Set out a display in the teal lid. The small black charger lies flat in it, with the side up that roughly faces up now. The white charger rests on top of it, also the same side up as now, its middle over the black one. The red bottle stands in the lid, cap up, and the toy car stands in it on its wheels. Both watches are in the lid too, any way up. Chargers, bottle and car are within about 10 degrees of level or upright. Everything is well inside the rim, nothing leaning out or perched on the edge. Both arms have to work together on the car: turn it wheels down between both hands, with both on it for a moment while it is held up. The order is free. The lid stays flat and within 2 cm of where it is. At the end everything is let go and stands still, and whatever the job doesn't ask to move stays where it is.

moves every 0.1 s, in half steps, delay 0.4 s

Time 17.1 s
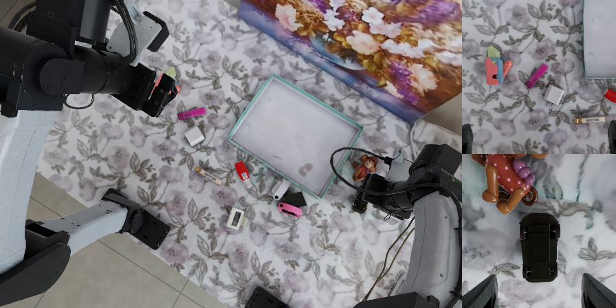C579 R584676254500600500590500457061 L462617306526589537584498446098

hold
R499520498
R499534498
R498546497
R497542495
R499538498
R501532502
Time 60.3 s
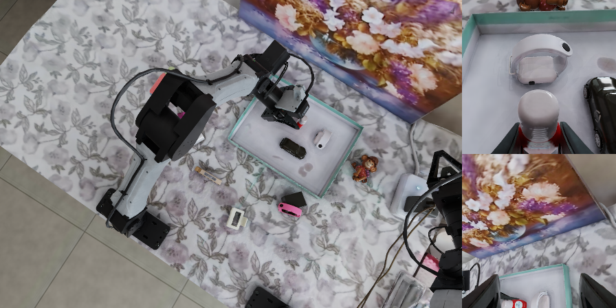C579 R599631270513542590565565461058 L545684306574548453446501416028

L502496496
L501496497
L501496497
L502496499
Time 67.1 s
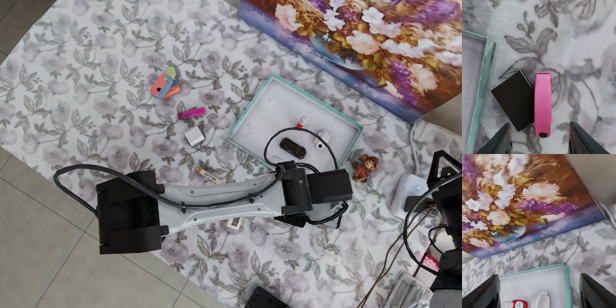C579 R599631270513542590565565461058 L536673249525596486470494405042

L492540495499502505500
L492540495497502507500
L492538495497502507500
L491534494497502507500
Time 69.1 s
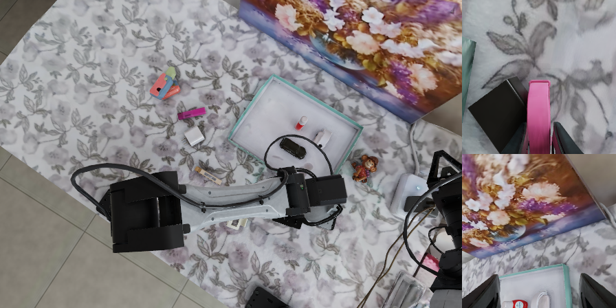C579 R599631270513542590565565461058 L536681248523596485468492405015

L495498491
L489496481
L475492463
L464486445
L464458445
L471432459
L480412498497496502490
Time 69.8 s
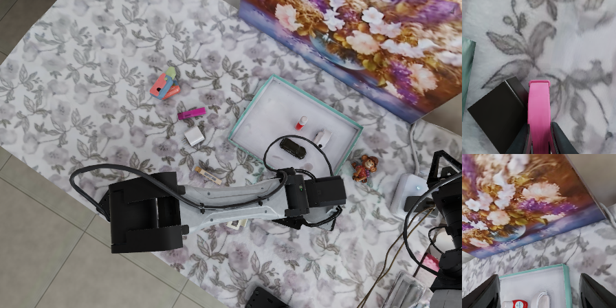C579 R599631270513542590565565461058 L536681247524596487469495405015

L490396522498494497490
L491412550498490497490
L481438572498488497490
L474464584499490498490
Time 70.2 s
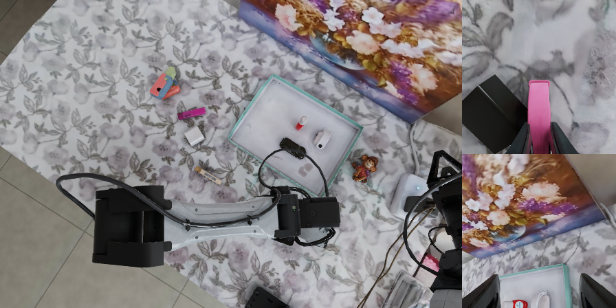C579 R599631270513542590565565461058 L531679239520597486467493406015

L474474584501492497490
L476476580501496497490
L475478578500496496490
L476478580500496496490
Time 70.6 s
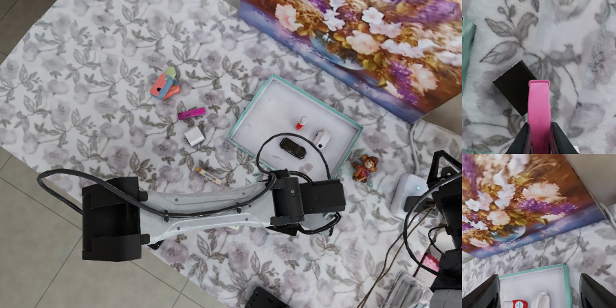C579 R599631270513542590565565461058 L529670249522597487475492404015

L478480579501496495490
L480480578501496495490
L482480579501496495490
L483482580500496496490
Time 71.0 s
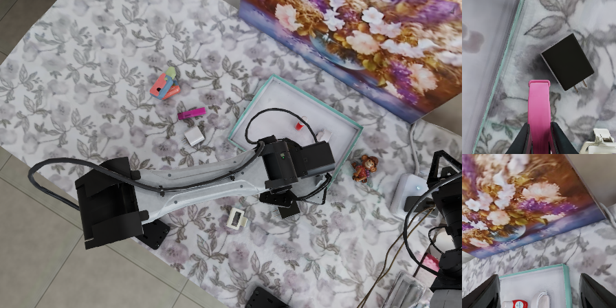C579 R599631270513542590565565461058 L526670262522597488480492402015

L485484584500496496490
L486490581499498498490
L483496580500498500490
L482498579499498498490
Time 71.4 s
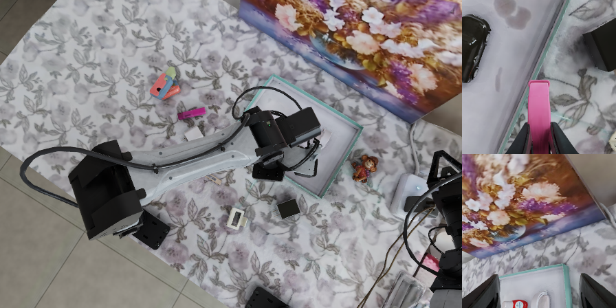C579 R599631270513542590565565461058 L522669277524597490487493401015

L483500576499496498490
L488498554
L494512536
L497524523499502498490
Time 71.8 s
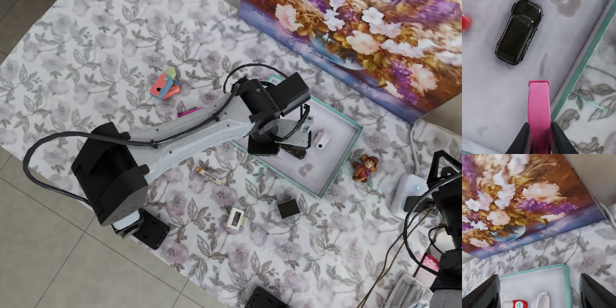C579 R599631270513542590565565461058 L520669291525596492492494400015

L501530521
L498528520
L497528511
L499526505
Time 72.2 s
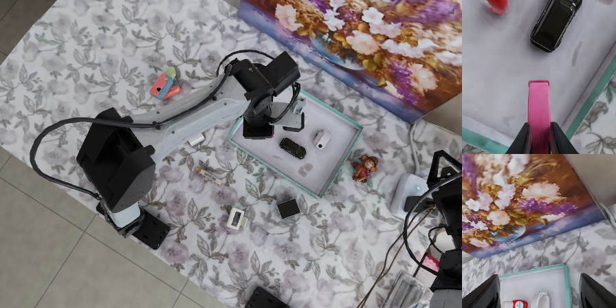C579 R599631270513542590565565461058 L518671298525597493495494400015

L499526503
L499526503
L499522503
L499522503
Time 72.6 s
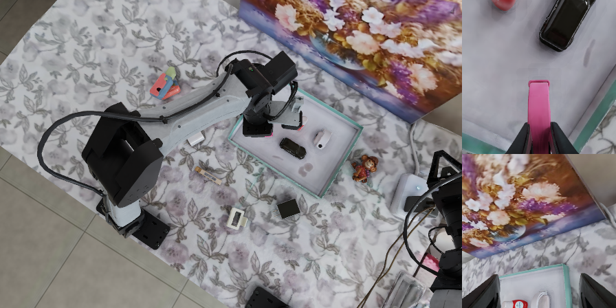C579 R599631270513542590565565461058 L518675300525597493495494400015

L499522503
L498520501
L497514502
L498508501
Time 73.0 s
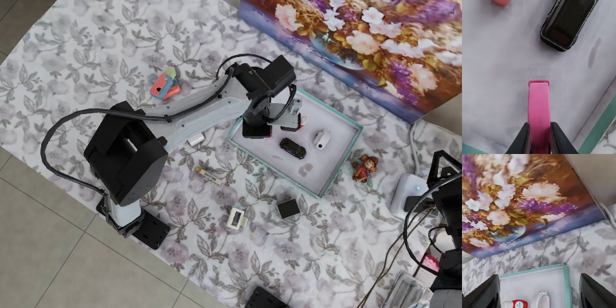C579 R599631270513542590565565461058 L518678300525597493495494400015

L498506501
L496506500
L496506500
L496506500
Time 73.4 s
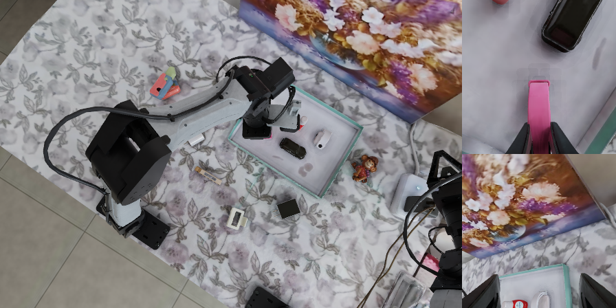C579 R599631270513542590565565461058 L518680300525596493495494400015

L497504499
hold
hold
hold
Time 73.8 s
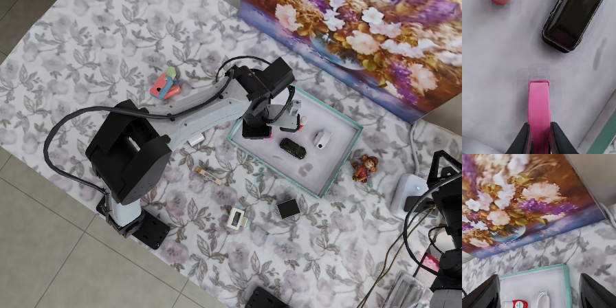C579 R599631270513542590565565461058 L518680300526596493494494400015

L497500499498500501522
L498500501498500501522
L498500501500500500518
hold
hold
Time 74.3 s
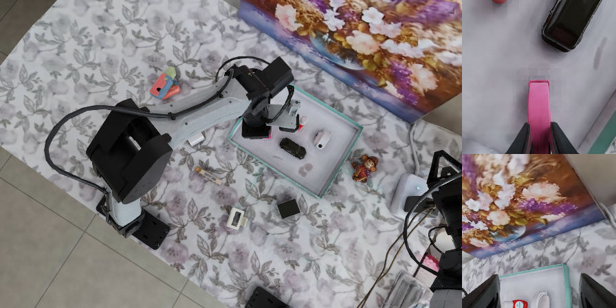C579 R599631270513542590565565461058 L518680300526596492494493400018

hold
L496476500
L491454501
L496438486502496499500
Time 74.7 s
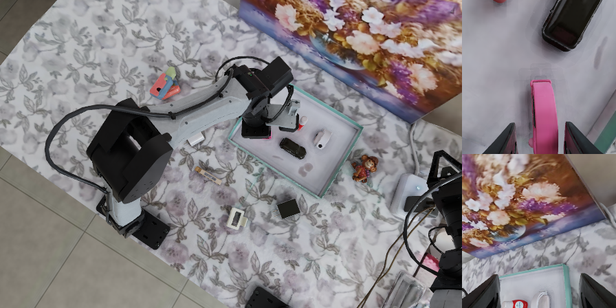C579 R599631270513542590565565461058 L518681300526596492494493400036

L507422473503494498500
L519430451507488496500
L529442436509486495500
L532462426510482497531
L528480427508478498531
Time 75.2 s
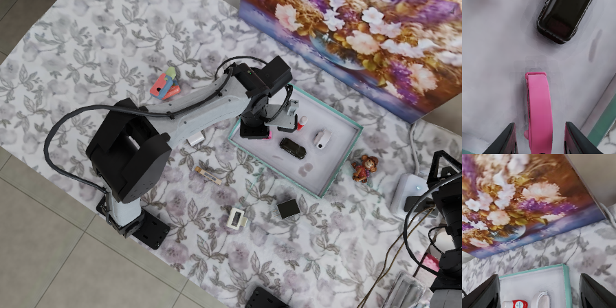C579 R599631270513542590565565461058 L516678299524597490495491401036

L529488436510476497516
L532484441511474495500
L536480440512474493500
L539478441512474493500
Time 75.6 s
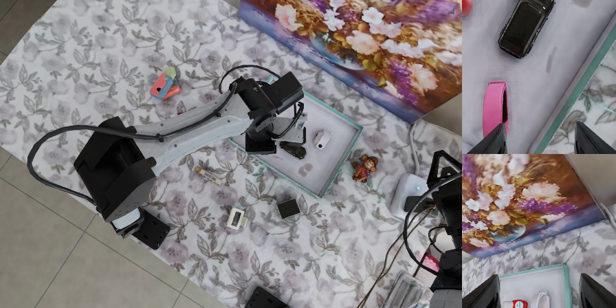C579 R599631270513542590565565461058 L520674285523597491498491400066

L536478440512474493500
L535478441512472493500
L534480440511472491500
L533480443511474491500
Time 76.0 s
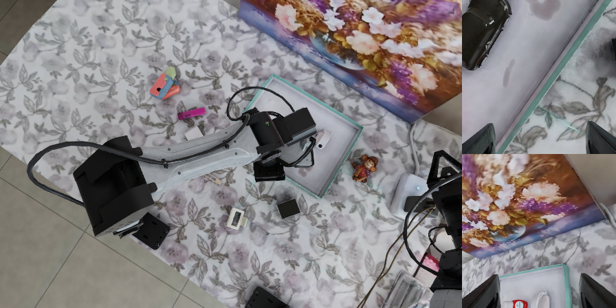C579 R599631270513542590565565461058 L524675273522597494505493400066

L528478464511478491500
L526480473511478491500
L523484477509478492500
L525486475509480492500
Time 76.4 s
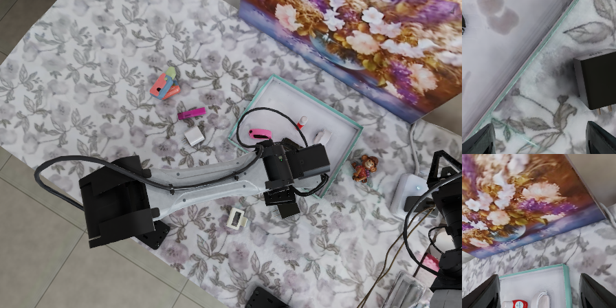C579 R599631270513542590565565461058 L528676260522598497513494401066

L525488475508484490500
L523492484509486492500
L522498494509488492500
L518502496508488493500
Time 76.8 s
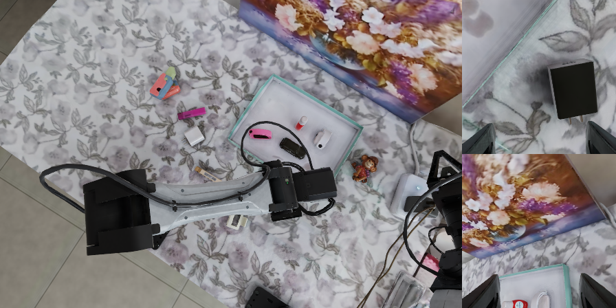C579 R599631270513542590565565461058 L530676254522598501519496402066

L518506496509490495500
L515510493507490496500
L514512492508492498500
L512508497507492496500
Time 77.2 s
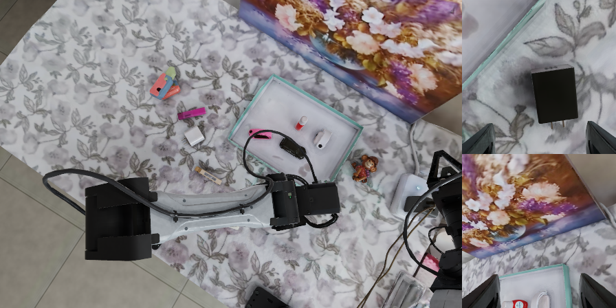C579 R599631270513542590565565461058 L531676251524597502523497403066

L510504501507494496500
L508500505507494496500
L508500505508496498500
L505500504508496498500
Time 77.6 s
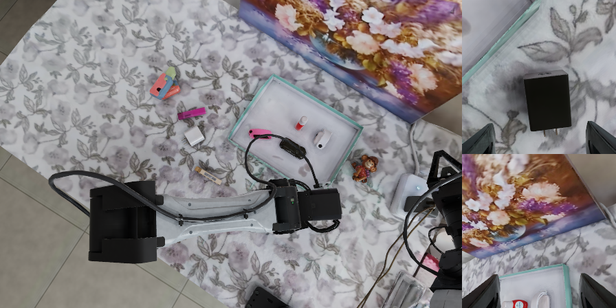C579 R599631270513542590565565461058 L533678249524597503525497403066

L505500504508496498500
L505500504505496497500
L504500502
hold
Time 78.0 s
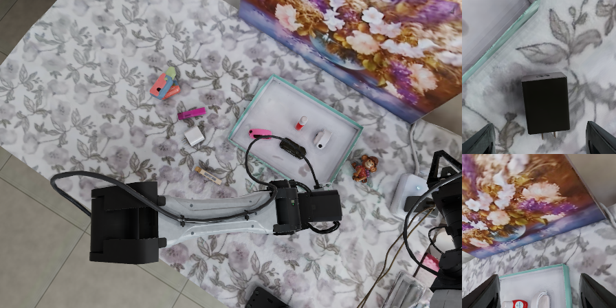C579 R599631270513542590565565461058 L533678249524597504526497403066

hold
hold
hold
hold
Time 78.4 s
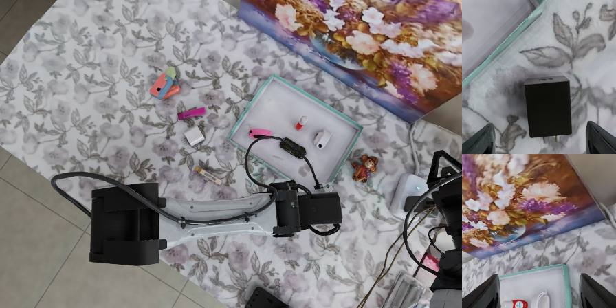C579 R599631270513542590565565461058 L534678250525597506527499404066

L494512487498496501500
L490524476498490501500
L492522479500490500500
L501524490500492500500
L511524503501494497500
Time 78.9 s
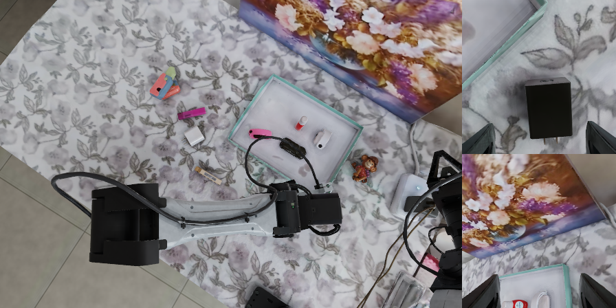C579 R599631270513542590565565461058 L534678250525596507528500404066

L511530507
L508528505
L508522505
L510516505
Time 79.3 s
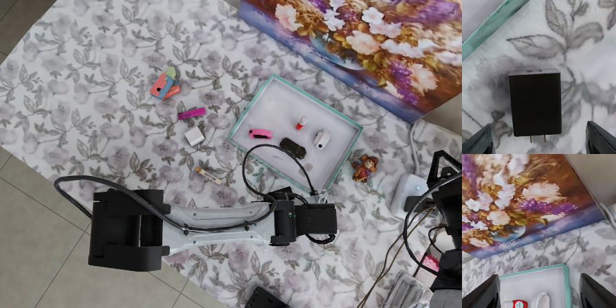C579 R599631270513542590565565461058 L533682246524597507531499405066

L509518506
L506516506
L504516507
L506516506
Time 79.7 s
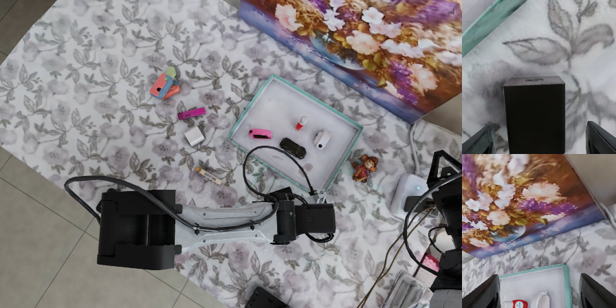C579 R599631270513542590565565461058 L533686246524597508532499405066

L504512507
L501510506
L501504506
L500504504
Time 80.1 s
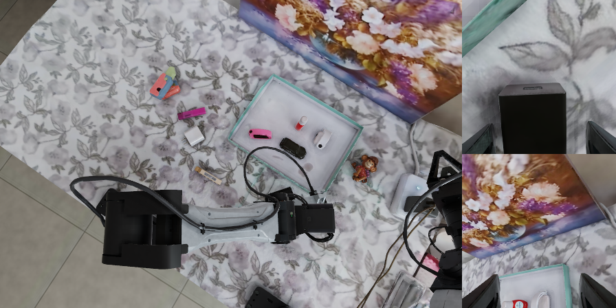C579 R599631270513542590565565461058 L534688246525597508532499405066

L500502504
L500502504
L500502504
hold
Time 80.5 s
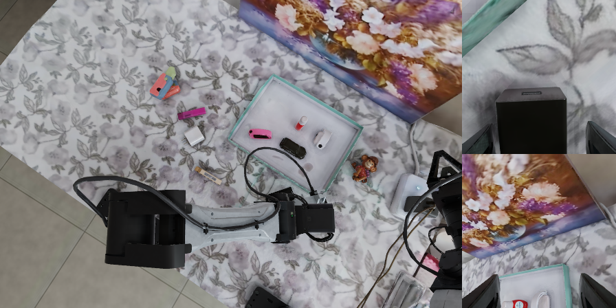C579 R599631270513542590565565461058 L534689246525597508532499405066

hold
hold
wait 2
L501498502500500500460
L501498502500500500460
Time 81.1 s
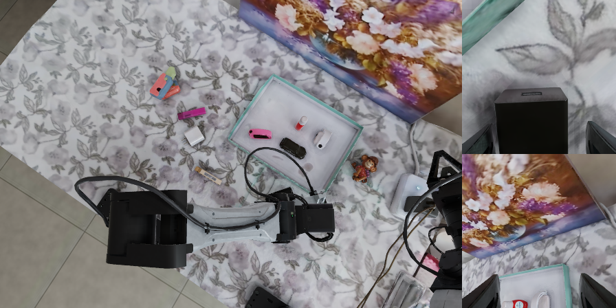C579 R599631270513542590565565461058 L534690246524597508532499405066

L501498502500500500460
L501498502500500500460
L501498502500500500460
L500498500500500500460
L500474500
